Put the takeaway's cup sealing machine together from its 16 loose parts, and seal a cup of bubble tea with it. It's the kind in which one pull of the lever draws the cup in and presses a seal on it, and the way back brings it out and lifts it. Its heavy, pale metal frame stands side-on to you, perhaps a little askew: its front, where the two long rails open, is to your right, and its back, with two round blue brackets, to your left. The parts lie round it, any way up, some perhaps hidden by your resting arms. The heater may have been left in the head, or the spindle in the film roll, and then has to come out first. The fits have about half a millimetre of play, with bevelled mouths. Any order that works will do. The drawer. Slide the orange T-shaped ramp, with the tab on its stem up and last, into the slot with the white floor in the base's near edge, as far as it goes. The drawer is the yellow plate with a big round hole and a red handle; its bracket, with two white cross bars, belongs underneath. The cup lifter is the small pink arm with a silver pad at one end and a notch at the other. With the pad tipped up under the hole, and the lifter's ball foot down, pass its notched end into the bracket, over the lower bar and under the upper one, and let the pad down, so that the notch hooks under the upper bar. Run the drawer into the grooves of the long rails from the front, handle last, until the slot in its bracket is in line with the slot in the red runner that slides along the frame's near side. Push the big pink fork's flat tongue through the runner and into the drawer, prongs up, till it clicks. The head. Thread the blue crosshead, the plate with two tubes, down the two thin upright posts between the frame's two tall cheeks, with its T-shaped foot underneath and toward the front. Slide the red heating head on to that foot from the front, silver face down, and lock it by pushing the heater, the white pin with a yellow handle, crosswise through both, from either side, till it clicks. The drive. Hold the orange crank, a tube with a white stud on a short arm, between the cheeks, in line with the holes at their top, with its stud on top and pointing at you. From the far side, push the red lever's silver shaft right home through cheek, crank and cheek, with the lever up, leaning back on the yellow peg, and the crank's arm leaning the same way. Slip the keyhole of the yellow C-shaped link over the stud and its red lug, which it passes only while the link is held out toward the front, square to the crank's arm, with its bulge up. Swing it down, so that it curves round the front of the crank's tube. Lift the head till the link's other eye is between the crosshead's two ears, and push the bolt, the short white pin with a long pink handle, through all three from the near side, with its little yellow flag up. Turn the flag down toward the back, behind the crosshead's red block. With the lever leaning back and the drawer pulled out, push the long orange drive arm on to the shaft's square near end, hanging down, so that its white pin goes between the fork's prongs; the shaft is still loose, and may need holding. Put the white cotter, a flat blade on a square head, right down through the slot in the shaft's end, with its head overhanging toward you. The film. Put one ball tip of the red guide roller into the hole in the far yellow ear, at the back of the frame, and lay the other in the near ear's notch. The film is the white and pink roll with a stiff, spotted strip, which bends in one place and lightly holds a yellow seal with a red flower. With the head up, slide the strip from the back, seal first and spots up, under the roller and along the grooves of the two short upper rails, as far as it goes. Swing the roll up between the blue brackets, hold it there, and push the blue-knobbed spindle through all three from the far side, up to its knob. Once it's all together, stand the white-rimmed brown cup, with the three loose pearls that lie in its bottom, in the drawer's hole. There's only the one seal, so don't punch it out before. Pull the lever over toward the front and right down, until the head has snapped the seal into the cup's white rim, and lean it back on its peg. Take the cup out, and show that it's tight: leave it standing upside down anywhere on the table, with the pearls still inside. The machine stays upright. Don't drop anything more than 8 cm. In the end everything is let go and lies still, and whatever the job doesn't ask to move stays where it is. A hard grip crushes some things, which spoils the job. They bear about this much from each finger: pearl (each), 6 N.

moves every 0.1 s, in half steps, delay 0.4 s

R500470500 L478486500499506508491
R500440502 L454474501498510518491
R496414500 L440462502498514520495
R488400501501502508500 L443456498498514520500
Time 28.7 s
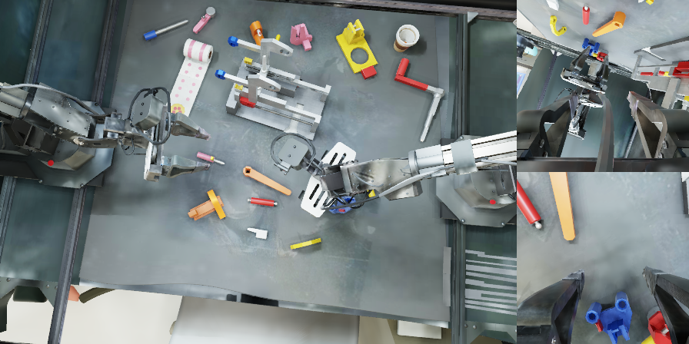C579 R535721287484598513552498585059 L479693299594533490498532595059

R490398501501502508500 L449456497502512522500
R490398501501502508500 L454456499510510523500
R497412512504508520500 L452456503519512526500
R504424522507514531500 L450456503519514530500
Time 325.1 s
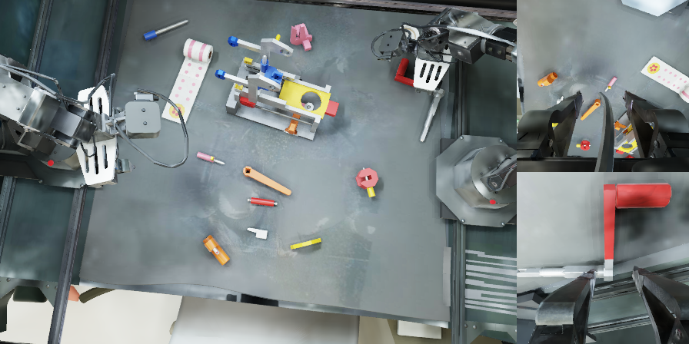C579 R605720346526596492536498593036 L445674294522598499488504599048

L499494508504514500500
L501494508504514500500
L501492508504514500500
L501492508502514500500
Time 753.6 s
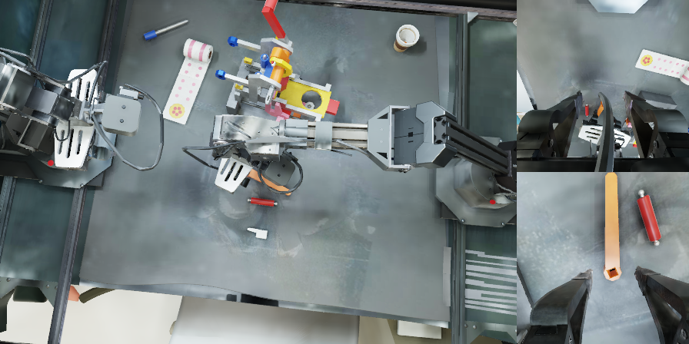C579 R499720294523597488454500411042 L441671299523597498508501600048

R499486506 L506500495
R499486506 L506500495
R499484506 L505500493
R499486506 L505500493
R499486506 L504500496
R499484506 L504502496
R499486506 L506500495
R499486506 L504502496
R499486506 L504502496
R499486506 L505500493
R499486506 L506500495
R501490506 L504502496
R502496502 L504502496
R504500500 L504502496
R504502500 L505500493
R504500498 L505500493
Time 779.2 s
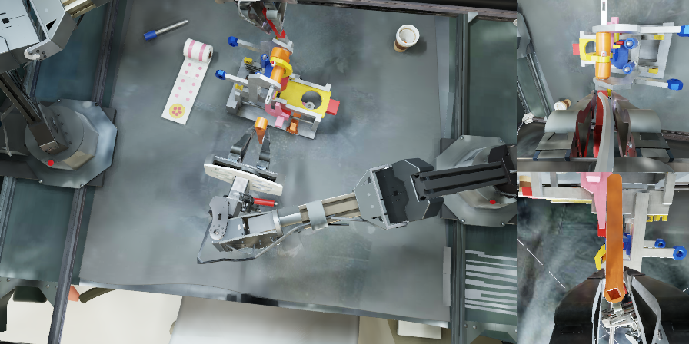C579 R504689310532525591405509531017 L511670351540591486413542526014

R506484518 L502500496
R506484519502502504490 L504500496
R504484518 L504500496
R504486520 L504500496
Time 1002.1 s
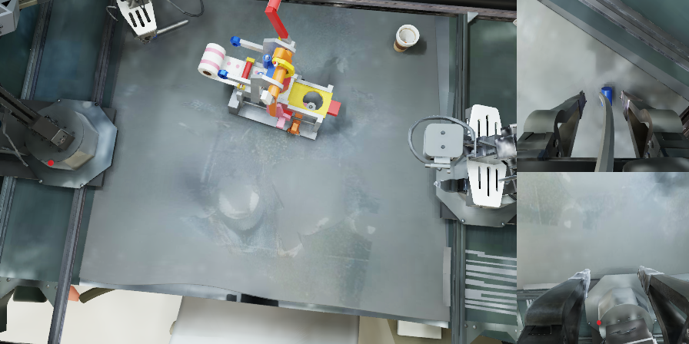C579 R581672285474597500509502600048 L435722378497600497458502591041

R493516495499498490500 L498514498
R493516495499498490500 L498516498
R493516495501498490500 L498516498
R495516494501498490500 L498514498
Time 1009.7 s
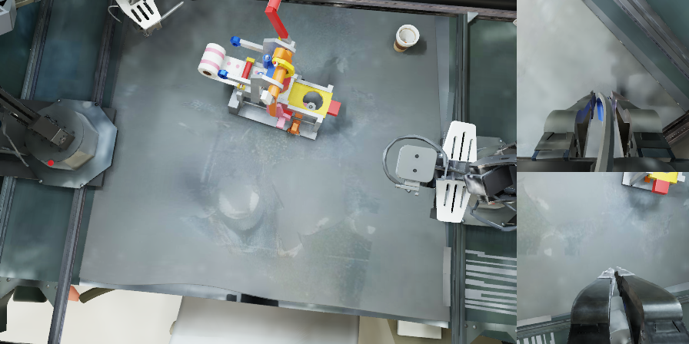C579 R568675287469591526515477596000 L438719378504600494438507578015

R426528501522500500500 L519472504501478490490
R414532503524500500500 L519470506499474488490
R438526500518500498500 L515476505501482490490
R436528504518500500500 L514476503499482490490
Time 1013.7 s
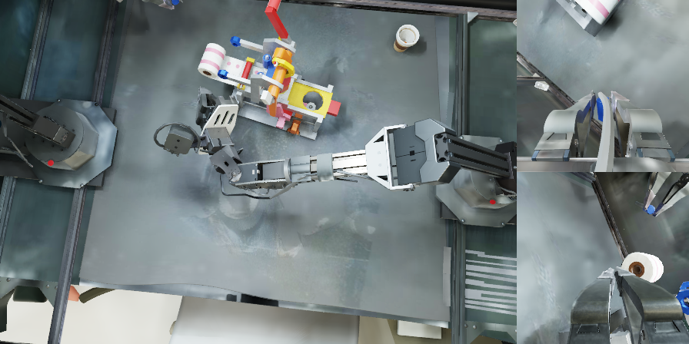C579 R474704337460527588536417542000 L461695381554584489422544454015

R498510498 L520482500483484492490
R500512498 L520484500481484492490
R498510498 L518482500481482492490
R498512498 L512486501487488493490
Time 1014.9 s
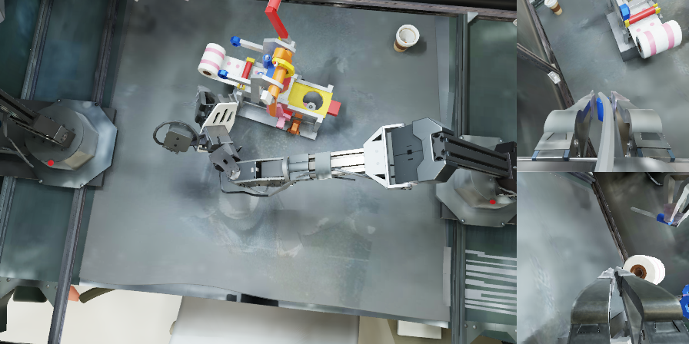C579 R473705337459527587536417543000 L469689382568572484450529418015

R500506498 L504494498
L504496498
L504494498
L504494500
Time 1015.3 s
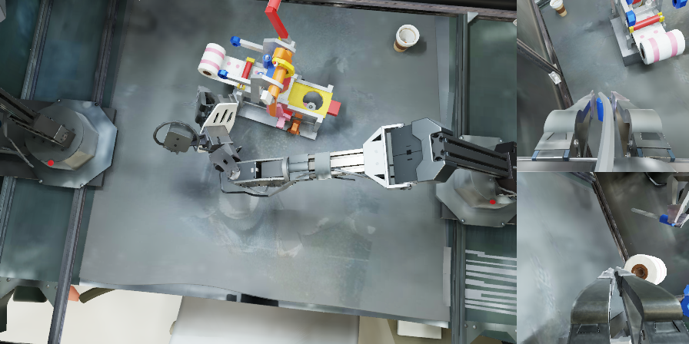C579 R473705337460527587536417543000 L470688382569571483452527417015

L504496498
L504494498
L504494498
L504494498
L504494498
L504494498
L504496498
L504494498
L504496498
L504494498
L504494498
L504496498
L504494498
L502496498
L502496498
L502496498
L502498496
L504496498
L512490499487492495490
L522482500475482492490
L528480499467478491490
L528478499465476489490
L528478499463476490490
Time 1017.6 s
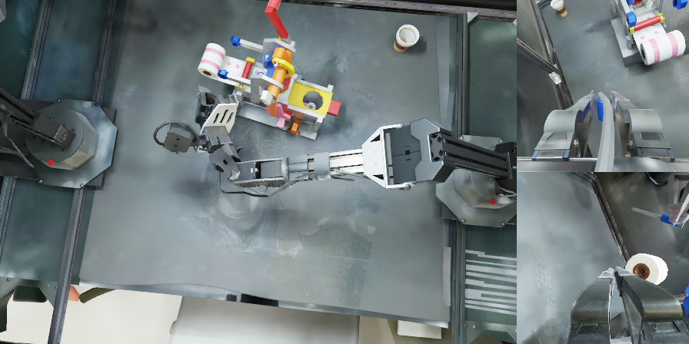C579 R473706337460527588536417542000 L470688382570570483454526415015

L530480501463478490490
L530480501461480490490
L530480501461480492490
L530482499459480492490
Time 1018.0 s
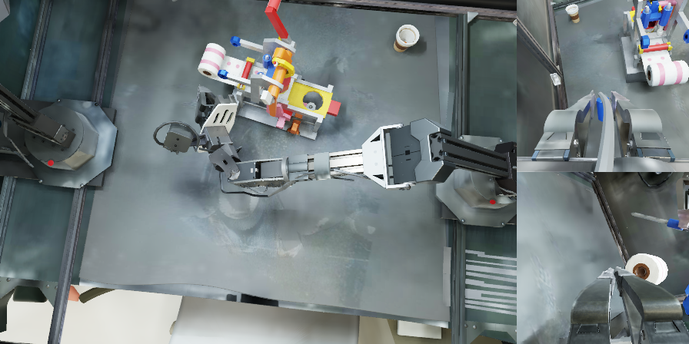C579 R473706337460527588536417542000 L475685382576562480469508405015

L530482497461482492490
L532482497459484492490
L532480497459484492490
L534482495457486492490
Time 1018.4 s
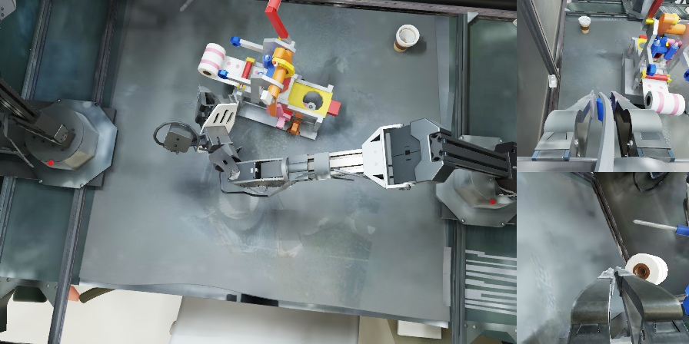C579 R473706337460527588536417542000 L479682383581554478483486403015

L533482493457486492490
L533484491457488492490
L535482490457488492490
L533484493455490492490
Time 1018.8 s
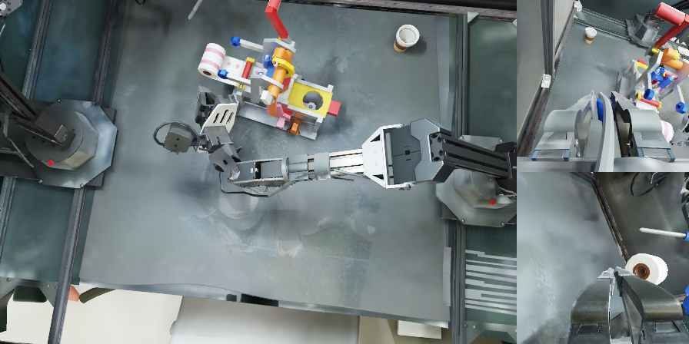C579 R473706337460527588536417542000 L483680385586545475493462408015

L533482493455490492490
L533484493455492494490
L533484493455494494490
L533484491453494495490
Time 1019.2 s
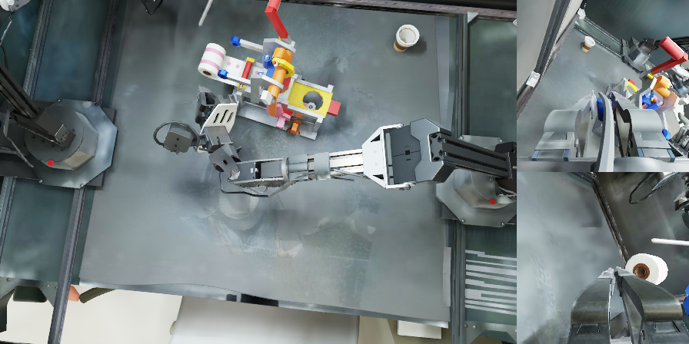C579 R473706337460527588536417542000 L488679385590535473500440420015

L533484491453494495490
L533484493453494493490
L533484493455494492490
L533486491455496494490
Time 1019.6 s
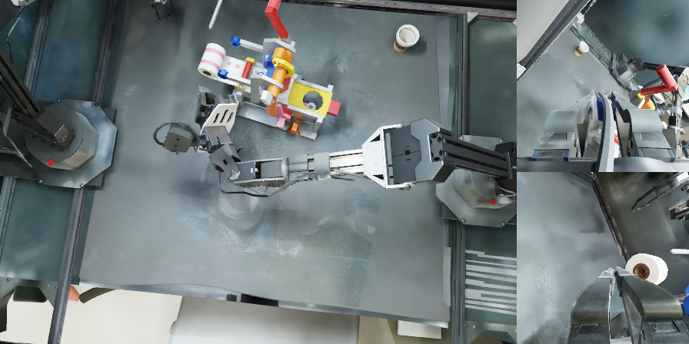C579 R473706337460527588536417542000 L492677385592526471503420440015

L533486491453498495490
L533486493451498495490
L531486491451500495490
L527500491457500494490
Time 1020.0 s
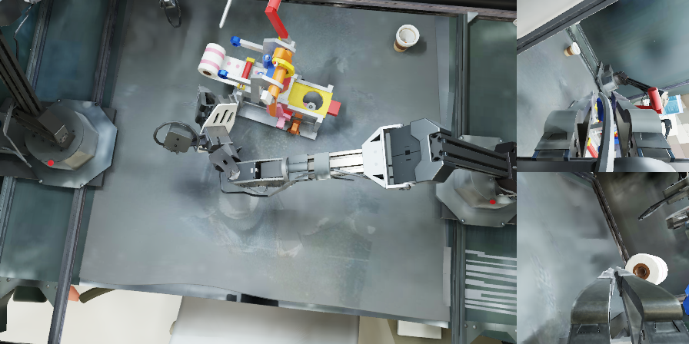C579 R473706337460527588536417542000 L497676386594516471504407464015

L527514491463500496490
L519528492476502496490
L511532489488502497490
L507530489494502497490
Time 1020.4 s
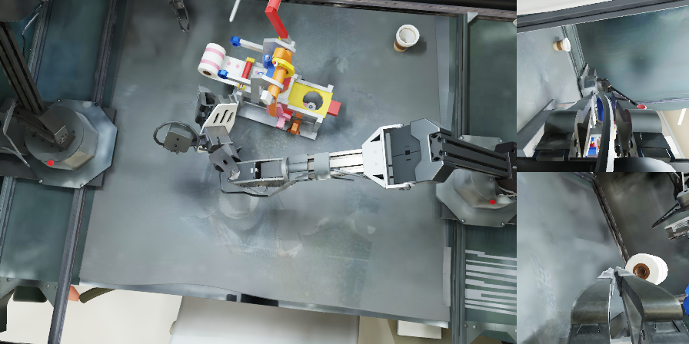C579 R473706337460527588536417542000 L501676386595506470503400491015

L505526487
L505522487
L504520483
L503514486
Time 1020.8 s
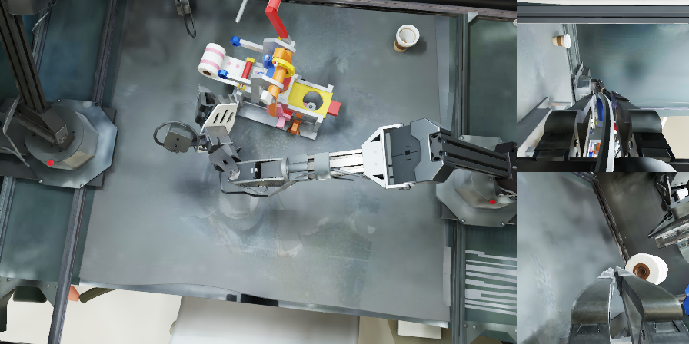C579 R473706337460527588536417542000 L503682387596502470502400500015

L503514486
L503512486
L502512484
L503510486
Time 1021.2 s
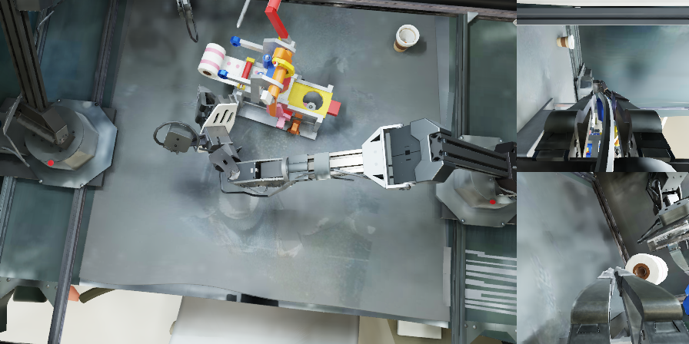C579 R473706337460527588536417542000 L503687387596502470502400500015

L502504484
L505500485
L505498485
L505498485
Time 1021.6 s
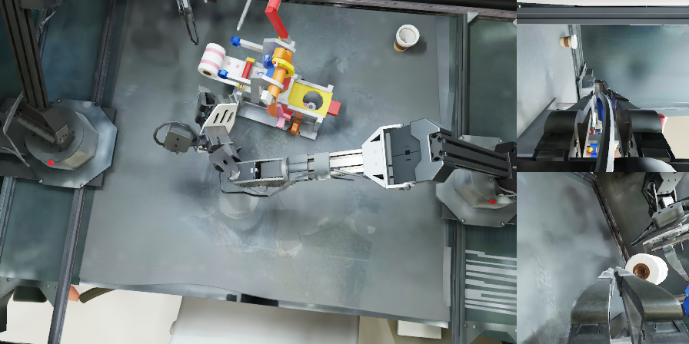C579 R473706337460527588536417542000 L503689387596502470502400500015

L503496486
L503496486
L503496486
L501496490
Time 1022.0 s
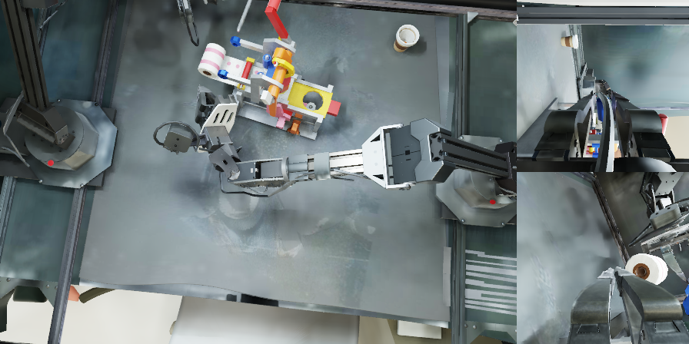C579 R473706337460527588536417542000 L503690387596502470502400501015

L501494490
L503494492
L502494496
L500496498
L500496498
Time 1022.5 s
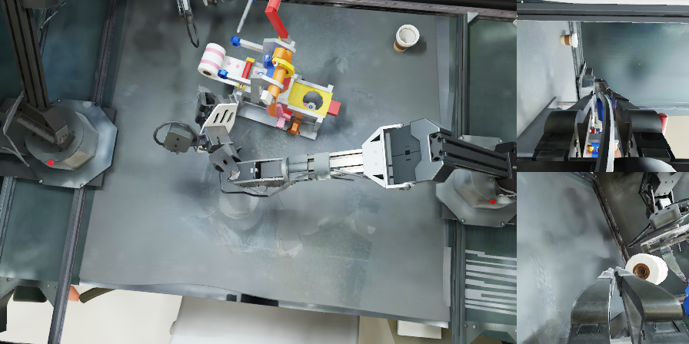C579 R473706337460527588536417542000 L503690386595501470502400502015

L500496498
L500494498
L500496498
L500494500
L500494500
L500494500
L500494500
L500494500
L500496498
L500496500
L500494500
L500496500
L497494494502498500490
L495496490
L495494488504496500490
L495492488504494500490
L495492486504494500490
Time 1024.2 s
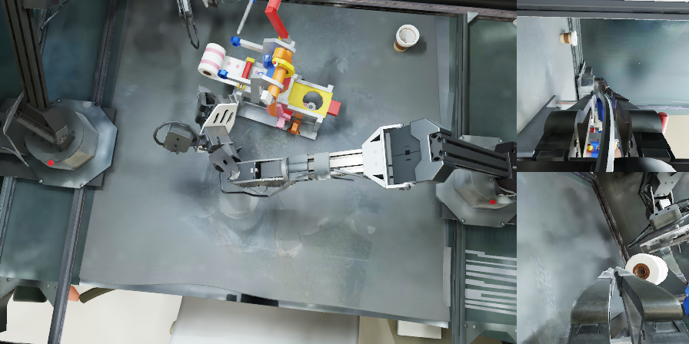C579 R473706337460527588536417542000 L503690385595501470502400502015

L495490486
L499492486
L501492486
L503492486
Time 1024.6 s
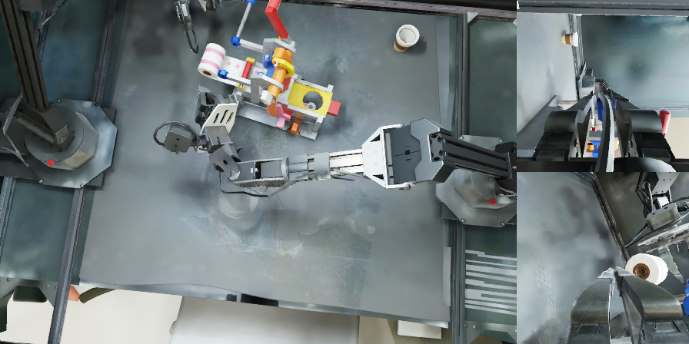C579 R473706337460527588536417542000 L502691384596501474501400502015

L503490486
L503492486
L503492486
L503490486
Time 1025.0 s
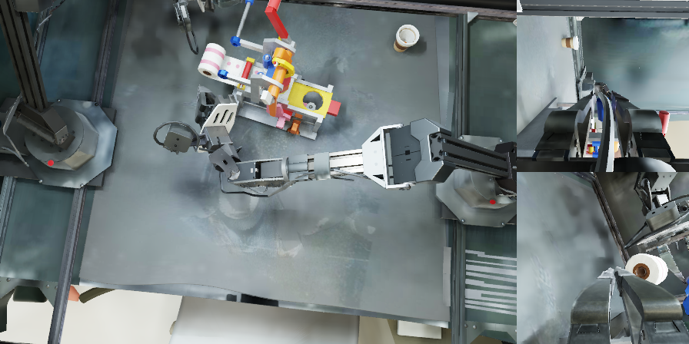C579 R473706337460527588536417542000 L502691384597501475501400502015

L503490486
L502490482
L502490478
L504488478502506498490
L505486473504506498490
L507490473502508498490
L508490475502508500490
L510492475502508500490
L510492475500508500490
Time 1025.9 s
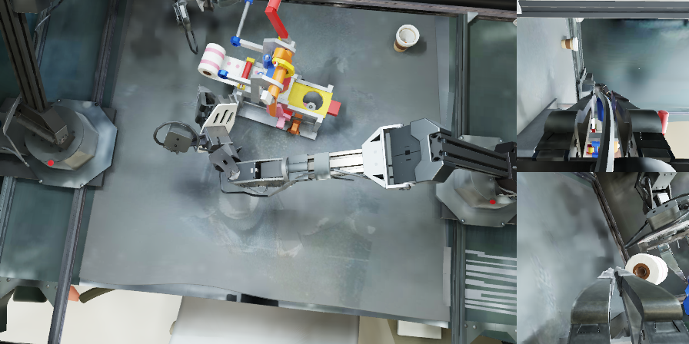C579 R473706337460527588536417542000 L501690384597501477501400500015

L507494473500508500490
L510494475500508500490
L510494475500508500490
L510494475502508500490
L508494475500508500490
L509494473500508500490
L509494473502508500490
L510492475500508500490
L508494475500508500490
L509496473500508500490
L511496469500510500490
L513496469500510500490
L515498464500512500490
L513500467500512500490
L513498467500512500490
L515500464500512500490
L515500464500512500490
L513500467500510500490
L513500467500510500490
L513498467500512500490
L513500467500510500490
L515500464500512502490
L513500467500510500490
L513500467500510500490
L513498467500512500490
L515498466500510500490
L513500467500510500490
L513500467500510500490
L513500467500510500490
L513498467500512500490
R501528510496512496500 L515498466500510500490
R504550520491520493500 L515500464500512500490
R504552522491520493500 L513500467500510500490
R509540529493516495500 L513500467500510500490
R514528535496514496500 L513502467500512502490
